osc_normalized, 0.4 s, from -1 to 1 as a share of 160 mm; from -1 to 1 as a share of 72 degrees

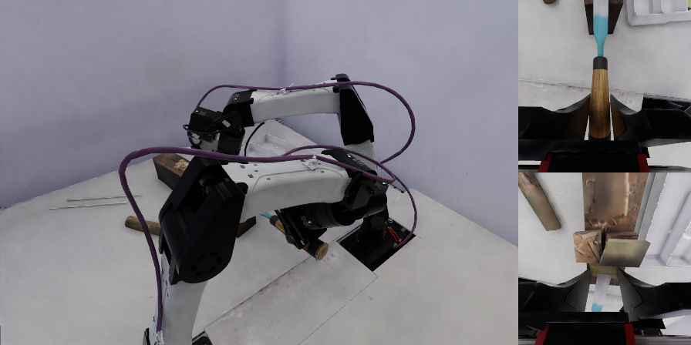R 281 -13 126, 28 10 -95, 30 -95 -1, 48. L 52 -41 145, 70 1 -71, 11 -99 9, 33. Camera -251 274 633, 65 -47 -60, -59 -81 0

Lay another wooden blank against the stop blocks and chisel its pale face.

[0.000, 0.000, 0.000, 0.000, 0.000, 0.000, 0.23, 0.111, 0.039, 0.019, -0.007, -0.019, 0.016, 0.43]
